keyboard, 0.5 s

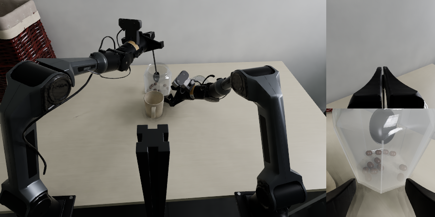R 36 624 645, -73 48 49, 55 0 83, 79. L -38 378 703, 44 8 89, 89 -15 -43, 3. Camera 651, 1 75 66, 100 -2 0

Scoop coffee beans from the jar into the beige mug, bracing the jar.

L> d35 f31 w6 i4 e15 j7 x3
